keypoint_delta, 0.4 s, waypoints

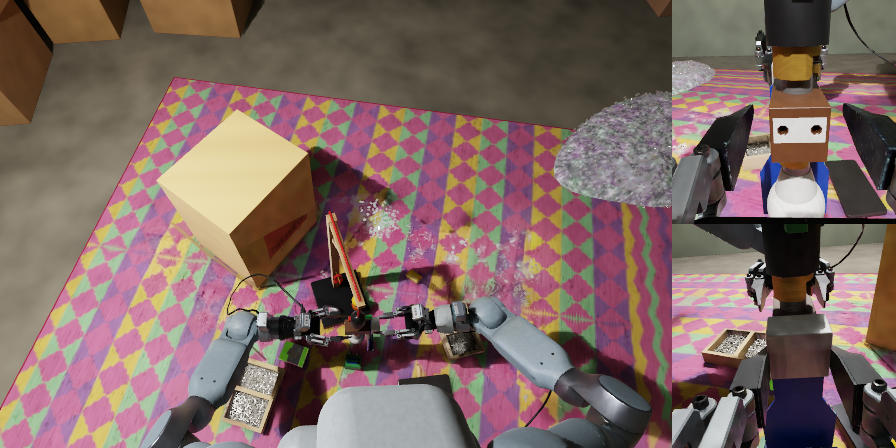R 85 1191 327, -97 22 -2, -2 1 100, 38. L 5 1190 325, 100 -2 1, 1 0 -100, 58. Camera 1476, -2 88 48, 100 2 0

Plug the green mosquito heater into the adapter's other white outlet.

R500500499499500539501499463 L463517477511519517482532550
